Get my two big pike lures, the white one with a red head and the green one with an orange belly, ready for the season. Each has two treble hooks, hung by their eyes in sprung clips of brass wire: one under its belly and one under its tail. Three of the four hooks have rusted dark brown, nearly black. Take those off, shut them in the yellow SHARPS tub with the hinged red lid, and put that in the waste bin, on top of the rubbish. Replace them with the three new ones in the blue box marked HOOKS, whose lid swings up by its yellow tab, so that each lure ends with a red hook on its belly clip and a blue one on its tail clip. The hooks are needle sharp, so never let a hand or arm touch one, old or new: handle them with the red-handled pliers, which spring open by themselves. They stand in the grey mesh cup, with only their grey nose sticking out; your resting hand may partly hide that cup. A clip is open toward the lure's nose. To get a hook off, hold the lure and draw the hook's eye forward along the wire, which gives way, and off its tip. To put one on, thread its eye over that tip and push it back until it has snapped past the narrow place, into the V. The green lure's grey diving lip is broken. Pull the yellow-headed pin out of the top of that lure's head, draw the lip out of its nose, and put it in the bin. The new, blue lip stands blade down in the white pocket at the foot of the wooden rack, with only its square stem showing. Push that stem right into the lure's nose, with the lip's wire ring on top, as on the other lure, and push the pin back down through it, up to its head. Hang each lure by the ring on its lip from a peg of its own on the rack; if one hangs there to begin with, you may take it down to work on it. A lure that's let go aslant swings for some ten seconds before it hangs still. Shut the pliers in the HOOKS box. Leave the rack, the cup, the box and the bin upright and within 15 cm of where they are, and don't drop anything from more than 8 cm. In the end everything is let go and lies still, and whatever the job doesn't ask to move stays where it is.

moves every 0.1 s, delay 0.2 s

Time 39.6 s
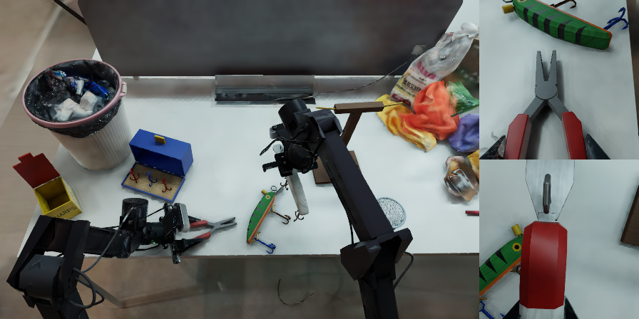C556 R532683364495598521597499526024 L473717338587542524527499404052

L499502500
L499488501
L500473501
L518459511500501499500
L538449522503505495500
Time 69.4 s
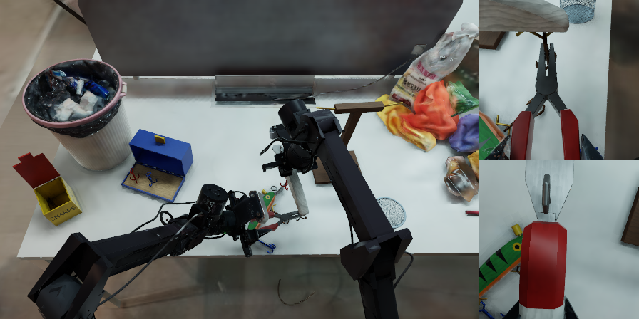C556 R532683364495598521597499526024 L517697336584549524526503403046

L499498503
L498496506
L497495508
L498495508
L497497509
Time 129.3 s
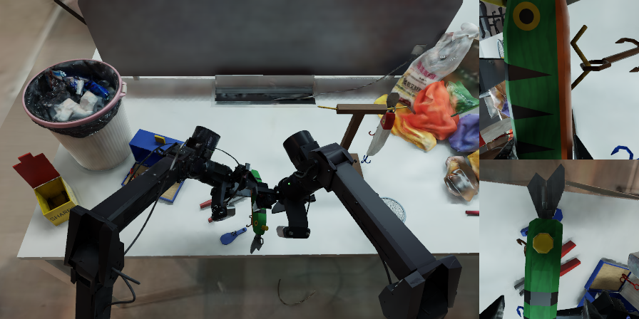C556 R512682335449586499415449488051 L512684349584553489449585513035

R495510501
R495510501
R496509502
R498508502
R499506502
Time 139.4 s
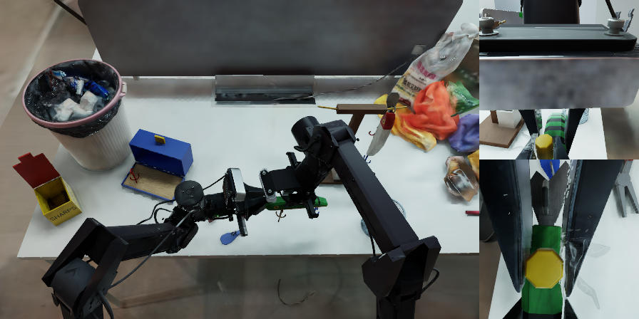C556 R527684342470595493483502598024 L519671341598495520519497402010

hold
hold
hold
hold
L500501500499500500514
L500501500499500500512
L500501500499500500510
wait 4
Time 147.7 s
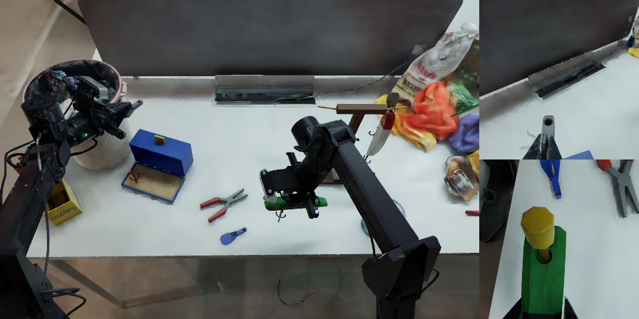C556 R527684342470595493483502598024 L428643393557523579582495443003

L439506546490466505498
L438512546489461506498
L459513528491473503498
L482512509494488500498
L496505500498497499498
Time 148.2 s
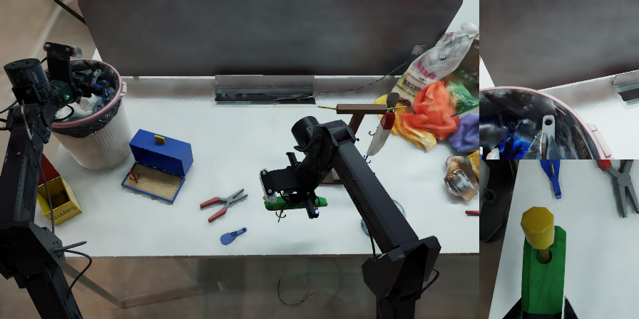C556 R527684342470595493483502598024 L403643414513535593599500486003

L497500500
L497500500
L498499500
L498499500
hold
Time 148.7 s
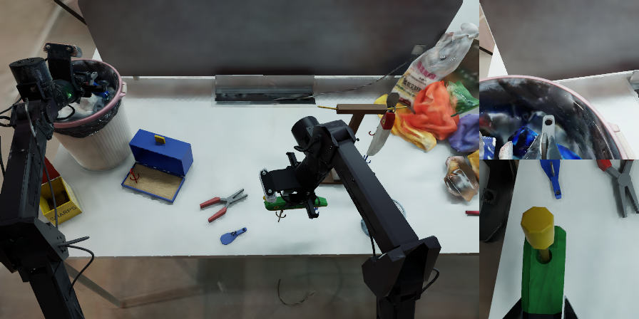C556 R527684342470595493483502598024 L402644414511537592599499488003

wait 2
L500507500
L500513500
L500514500
L500506500
L500502500
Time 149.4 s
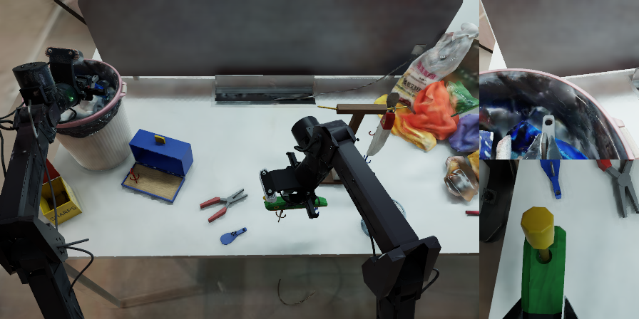C556 R527684342470595493483502598024 L402649414511538592599499489003

L500502500
L500505500
L500507500
L500506500
L500504500
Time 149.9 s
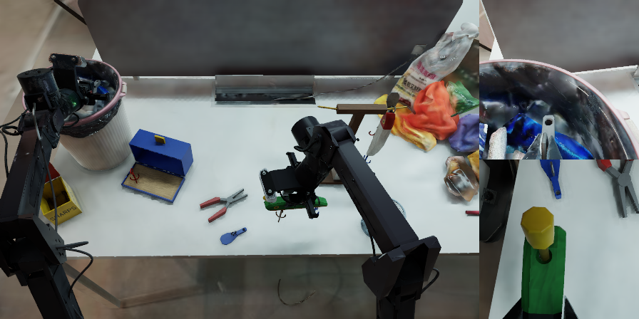C556 R527684342470595493483502598024 L402652414511537592599499489003

hold
hold
L500498499500500500524
L500499499500500500524
L500499500500500500518
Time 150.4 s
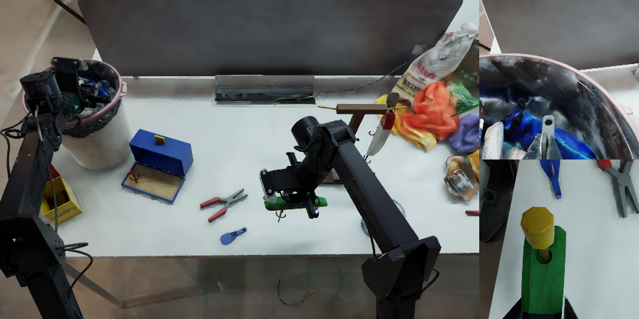C556 R527684342470595493483502598024 L402653414511537592599499489008

hold
hold
hold
hold
hold
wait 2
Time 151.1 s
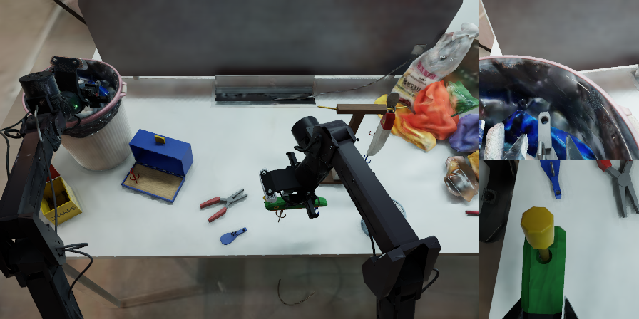C556 R527684342470595493483502598024 L402652414511536593599499489026

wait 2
L503489489499502500500
L505477478499503500500
L526481466500511500500
L544491461501518501500
L554508461500523501500
L558514462500524501500
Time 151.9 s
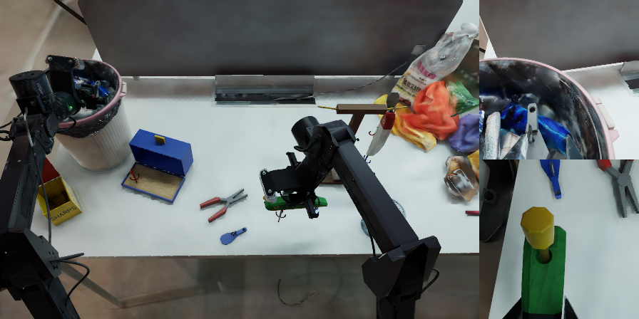C556 R527684342470595493483502598024 L409647403519538591598499480026

L555517461501522501500
L552519461502520501500
L550524461502518501500
L549527461502517501500
L548529461502516500500
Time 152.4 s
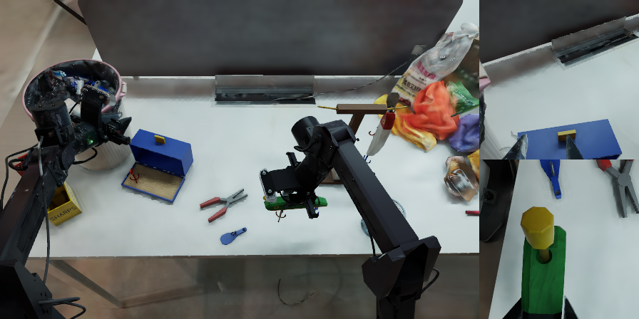C556 R527684342470595493483502598024 L433657383547540579586498450026

L547529461503516500500
L546531462503515500500
L545532462502514500500
L544534462502513500500
L542535462502512500500
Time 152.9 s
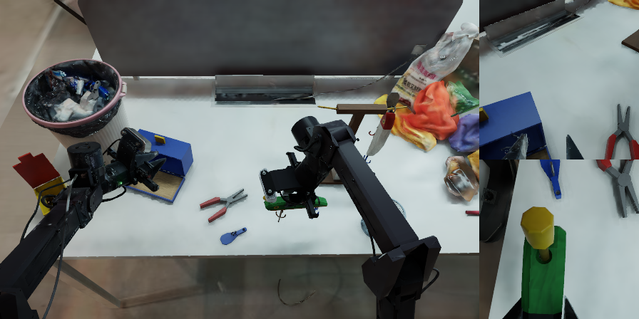C556 R527684342470595493483502598024 L454673364563540566573498432026

L541536463502512500500
L540536464502511500500
L539537464503510500500
L539538464502510500500
L539539465501510500500
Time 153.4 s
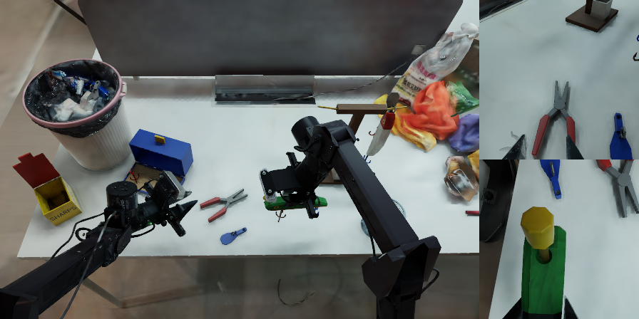C556 R527684342470595493483502598024 L474691344575540553558498419026

L539538465501510500500
L524523479502505499500
L508507493
L500498502
hold
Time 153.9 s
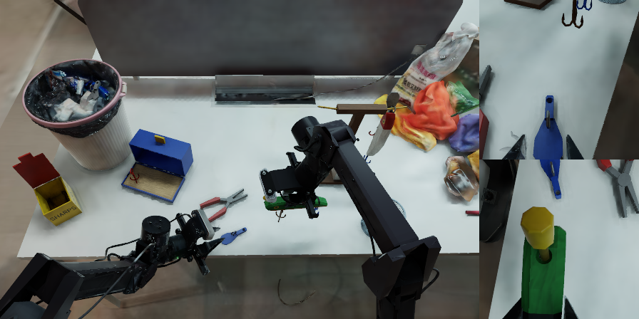C556 R527684342470595493483502598024 L487704331581539544548499412026

L499502499
L499502499
L499502498
L500502499
hold
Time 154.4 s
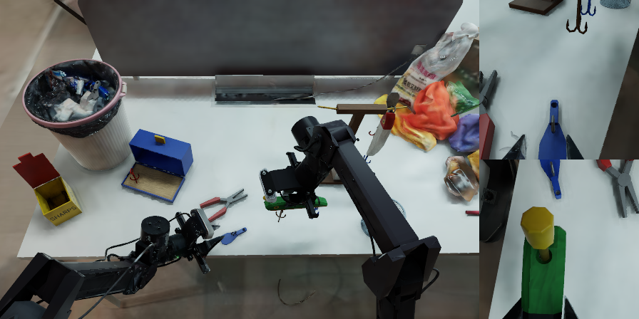C556 R527684342470595493483502598024 L487704331581539544548499412026

hold
hold
hold
L506507503500502500500
L512514506500503500500
L514516507500503500500
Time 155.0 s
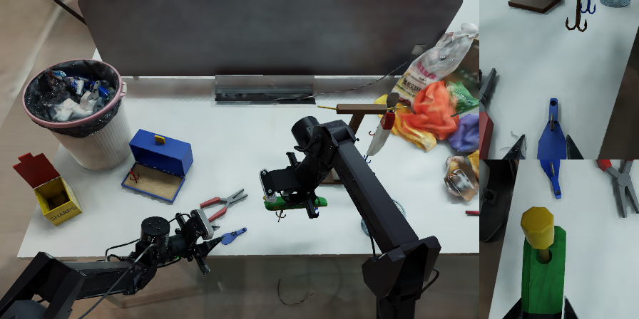C556 R527684342470595493483502598024 L488706332581539544548499412026

L514512506501503500500
L509506504
L507506503
L507506504
L507506504
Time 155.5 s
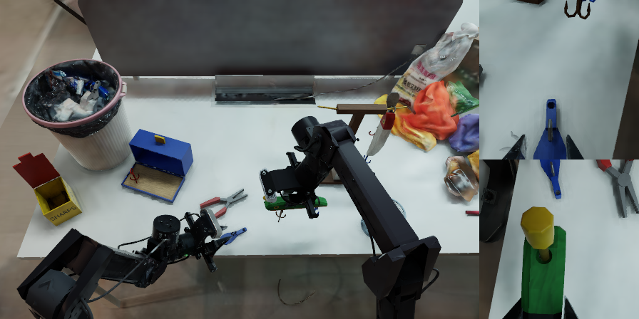C556 R527684342470595493483502598024 L492712334582540541546499411026

L504503503
L504503503
L504505503
L505506503
L505505503
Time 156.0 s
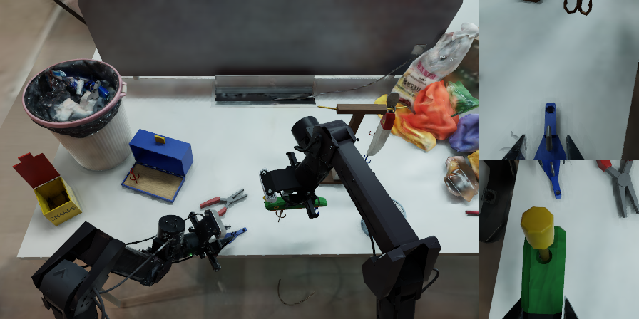C556 R527684342470595493483502598024 L495714335582539541545499411026

L504502502
hold
hold
hold
L500500500500500500474
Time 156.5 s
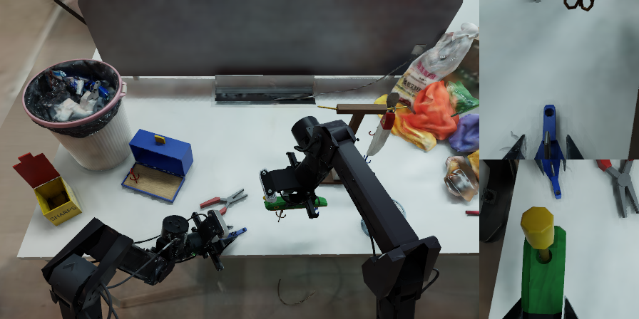C556 R527684342470595493483502598024 L496716336582539541545499411026

L500500500500500500474
L500500500500500500486
hold
hold
hold
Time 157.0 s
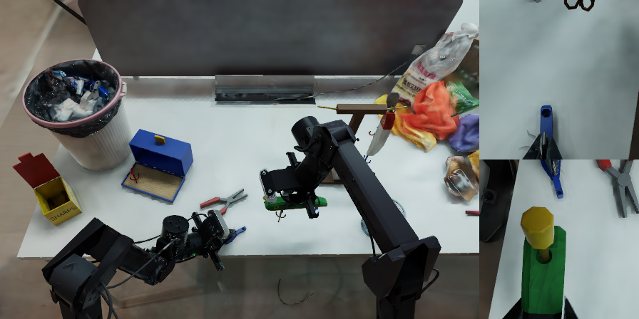C556 R527684342470595493483502598024 L496716336582539541545499411003

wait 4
L499486500
L498472500501499501498
L492455499502507497498
L487450497501516494498
L484450495500521493498
L485451493499521493498
L505459494499517494498
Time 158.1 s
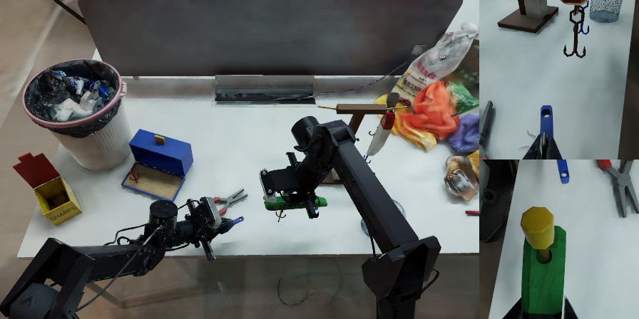C556 R527684342470595493483502598024 L492696338589532532534500406003

L524465495499514494498
L533481497499509497498
L531494501498504499498
L517502501
L506501502
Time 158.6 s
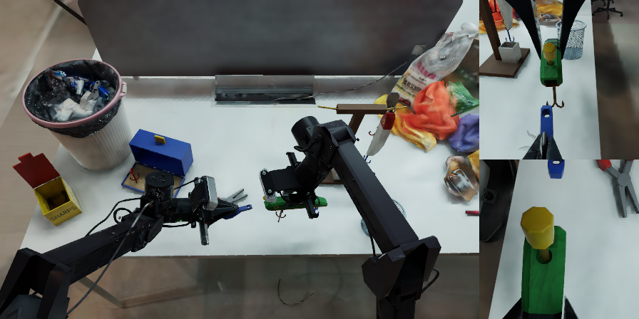C556 R527684342470595493483502598024 L500682337595526515516498401003

L500498501
L499498501
L500499501
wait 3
L503497502
L506495504
L504497503
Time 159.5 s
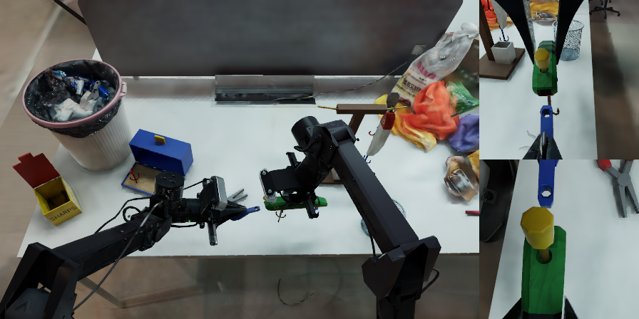C556 R527684342470595493483502598024 L502682337595526515516497401003

L502502500
L501504498
L500503498
L500502498
L501502498
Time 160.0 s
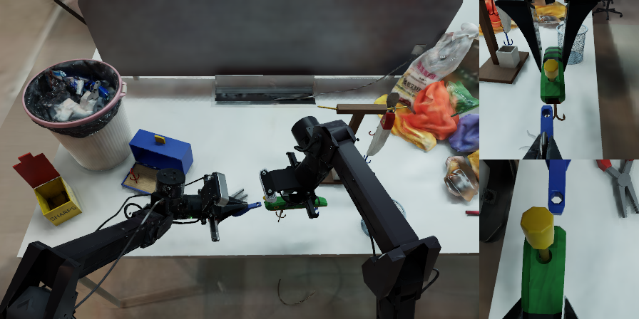C556 R527684342470595493483502598024 L503681339595526516517498401003

L501502498
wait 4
L501501499
L502501499
L502501499
hold
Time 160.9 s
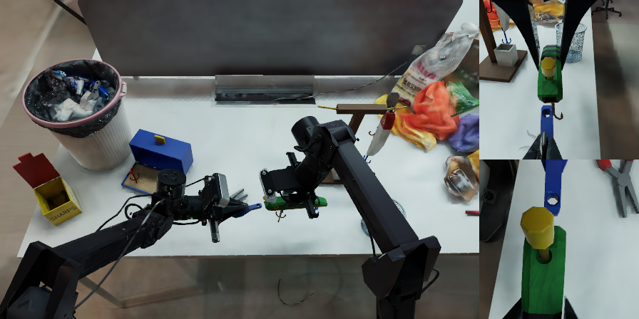C556 R527684342470595493483502598024 L504681338595526515517497401003

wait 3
L502499500
L503498500
L504498500
L505498501
L507498502
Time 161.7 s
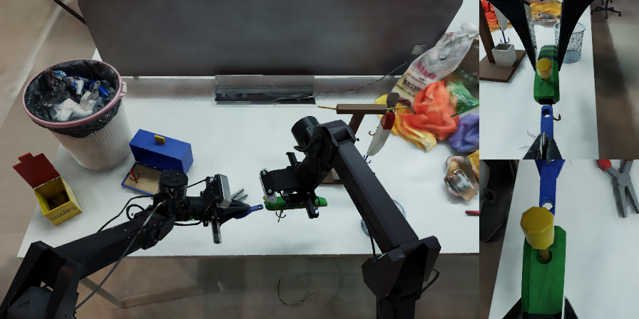C556 R527684342470595493483502598024 L505682338595527515517497401003

L508497503
L506497503
L506497503
L507497503
L507498502
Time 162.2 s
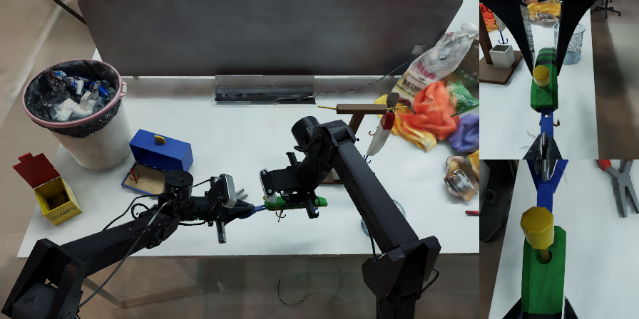C556 R527684342470595493483502598024 L507682338595527515517497401003

L507498501
R498500499 L508498502
L507498501
L507498501
L507498502
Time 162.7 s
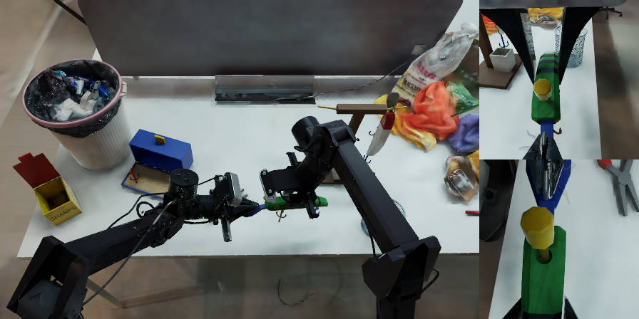C556 R527684342471595493483502598024 L511681339595526516517497401003

L507499502
L504499501
L502499500
L502499500
L502498500
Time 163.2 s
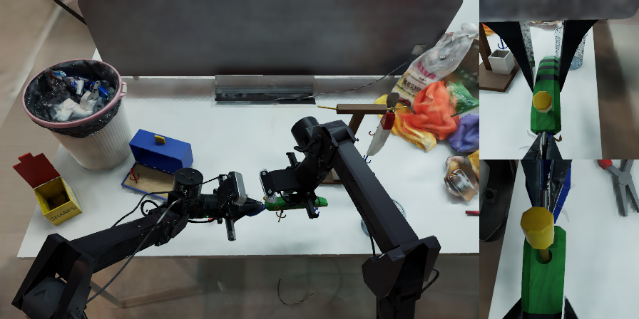C556 R527684342471595493483502598024 L512681339595527516517497402003

L502498500
L502498500
hold
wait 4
L500499500500500499522
L500499500500500499522
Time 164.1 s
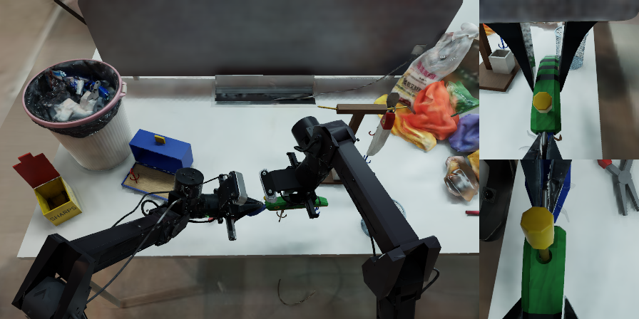C556 R527684342471595493483502599024 L513681339595527516517497402003

L499500500501500500516
R506501502501501497490 L497502501
R507501503501501497490 L497502501
R507501502501501497490 L497502500
R504501501 L490500498
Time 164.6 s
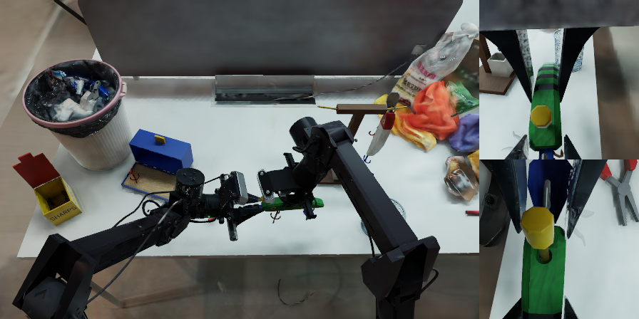C556 R525684341469595492482502598024 L513680339595526516517497401023

R503500501 L483498496
L480495496
L480494495
L480495494
L480495493
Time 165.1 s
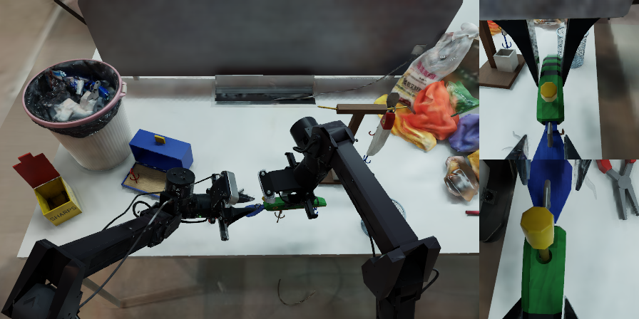C556 R526684342470595493482502598024 L506679339595526517518498402023

L481474494501501492500
L482453496503501484500
L506476500506501476500
L529512502507500472500
L526522500503499481500
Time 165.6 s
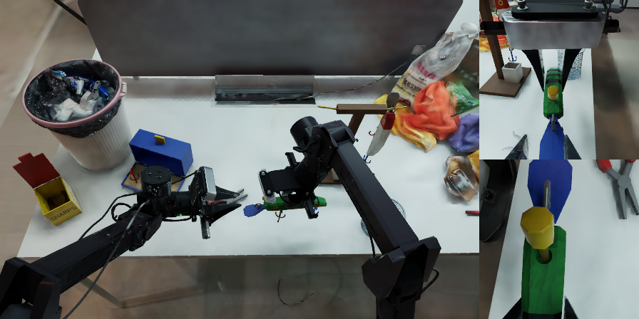C556 R526684341470595493482502598024 L499668339598509518518500402023

L509499501503498490500
L499483504504498495500
L498493503
L499496502
L499496501
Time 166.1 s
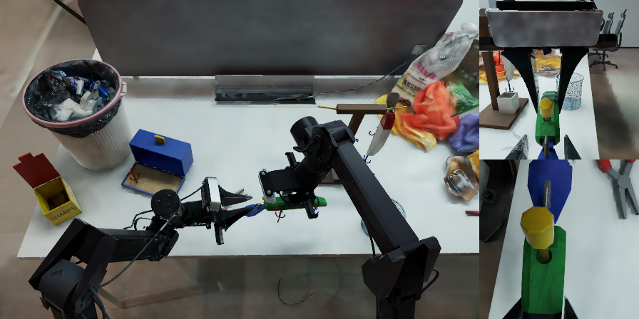C556 R526684342470595493482502598024 L506675338598494517517497401023

L499498501
hold
hold
hold
hold
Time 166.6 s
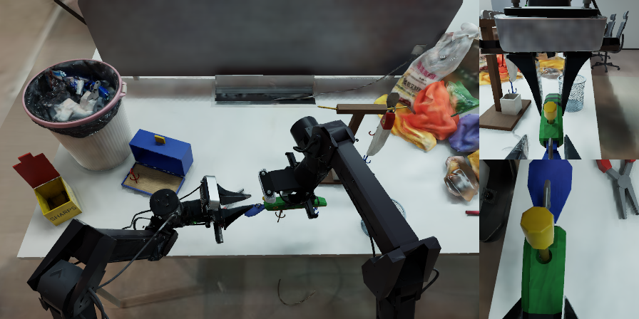C556 R526683342470595493482502598024 L506674338598493518518497402023

L508498501501499495500
L516497502502499490500
L519497503501499492500
L516495503501500496500
L514495504
L515500504
L510503503
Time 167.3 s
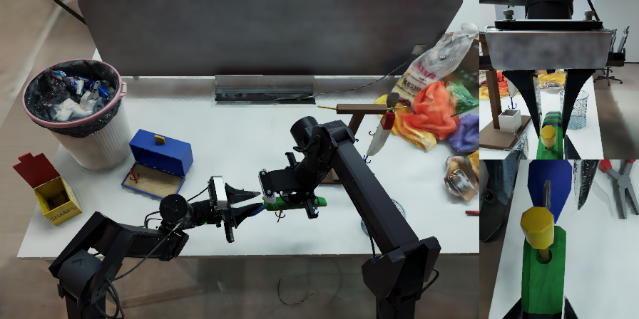C556 R526683342470595493482502598024 L513672339597483518518499402023

L505504502
L501504501499499501477
L501504501499499501477
L502504500499500501488
L502504500499500501491
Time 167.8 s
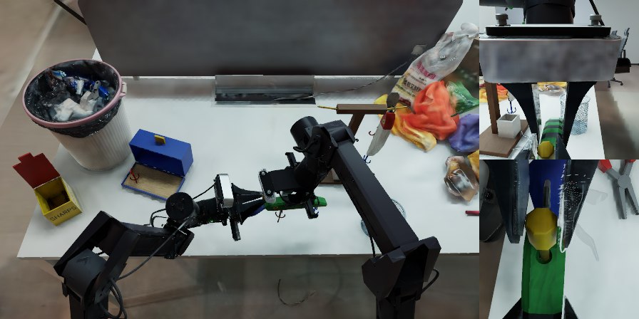C556 R526684342471595493482502598024 L515672340597483519519498402010

L501504500499500501491
L501503500499500501491
L503502501497501508491
L505502502496501516491
R498499499 L506502501495501521491
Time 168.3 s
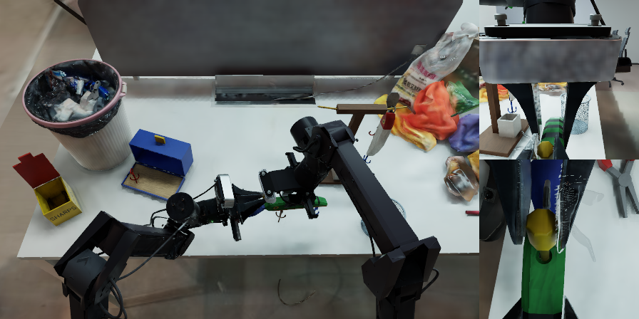C556 R527684342471596493482502598024 L516672340597486519519498402010

R498500499 L505502501495500522491
L504503501496500521491
L504504501496500519491
L502508500498500513491
L501511500499500507491
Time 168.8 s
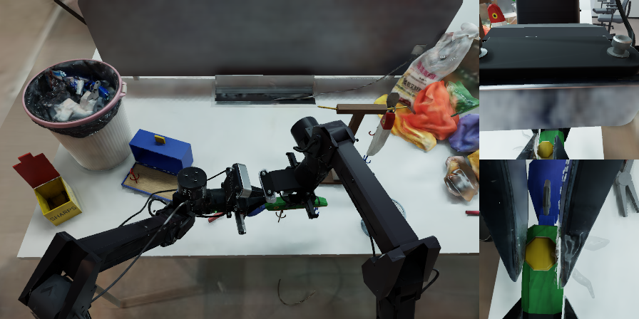C556 R527684342471595493483502598024 L519672341597518518518497402010

L500511500499500503491
L501509500
R502499501 L501507500
R502499501 L501507500
L501507501
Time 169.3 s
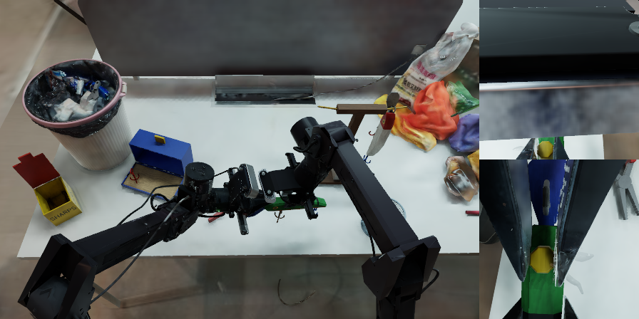C556 R526684341470595493483502598024 L519676341595525517519497402010

L501508500
L500507500
L499507500
R498499499 L499507500
R498499499 L499507500
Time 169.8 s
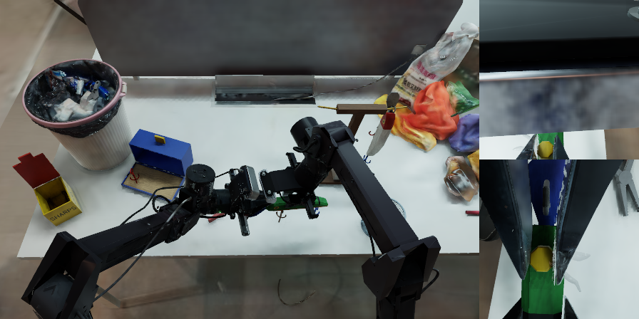C556 R527684342471596493483502598024 L520676341596523517518499402010

L499507500
L499507500
L499507500
L499506500
L498506500
L499506500498499501514
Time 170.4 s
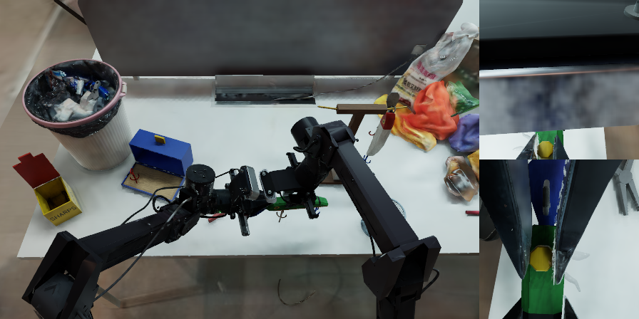C556 R527684342471596493483502598024 L520676341596523517518499402010

L499506500498499501507
L499505500
L500496500
L500496500
L500496501
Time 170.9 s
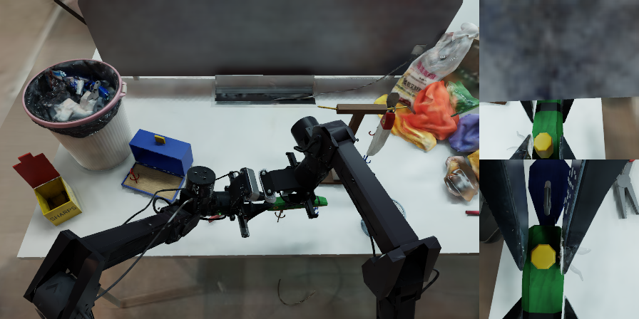C556 R527684342470595493483502598024 L519679341595525517519497402017

L500496501
L499495500
L498493500
L489487498
R502501501 L481482496
R498506521500514498490 L475476493502502498500
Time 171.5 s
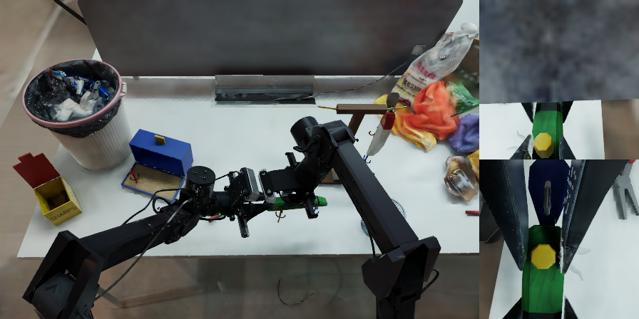C556 R526684341470595493482502598024 L518679340595526518520496402017

R493511540500528497490 L474473491503503498500
R493514546499536496490 L485479492503503498500
R497514542498539496490 L496487495503503498500
R503505531498540497490 L488510503502499500540
R506500523499540497490 L473528510501494503540
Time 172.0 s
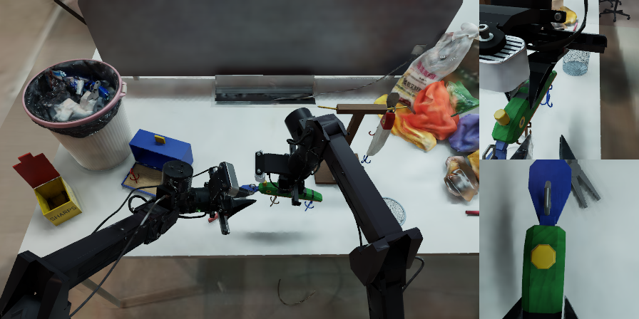C556 R523686356471596504519502598024 L508673340594527520522495403017

R504499516499540496490 L464538517501490505540
R500500513500540496490 L464537520502488506534
R494503508500540497490 L465536520503488505522
R491504505500540497490 L465536520503489505509
R496503504500527497490 L465537521503489506500
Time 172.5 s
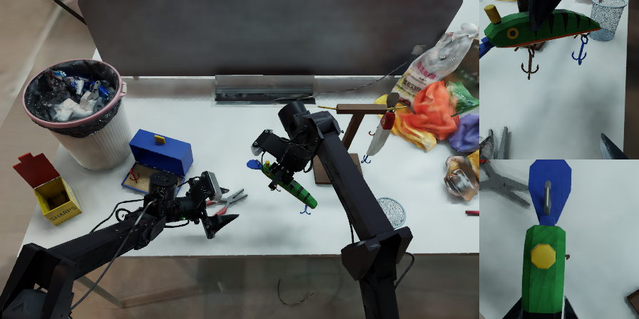C556 R523686362482597516571502570024 L492693346586539533539494408080

R500501505501513498490 L465536522503489506500
R504504504500504498490 L480518515504494503500
R505504504501502497490 L495501508505498500500
R504504504501502497490 L504489505506502498500
R504504504 L504490503505502498500
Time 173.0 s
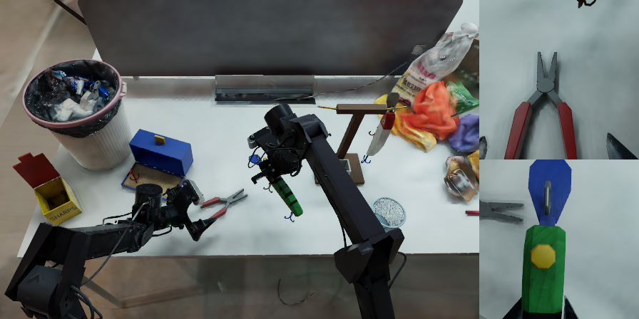C556 R521685362486597519584501554024 L478709352576547545553496415081

R503503503 L504491502504502498500
R501501502 L504491503504502498500
L503492502503502498500
L503494501502502499500
L502497500
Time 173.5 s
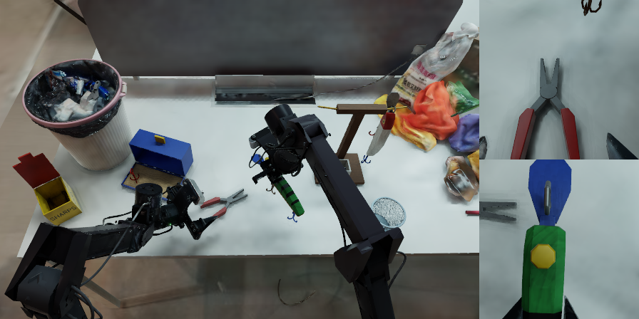C556 R522686363489597520585499552024 L479707353577545546552498415081

hold
hold
hold
hold
hold
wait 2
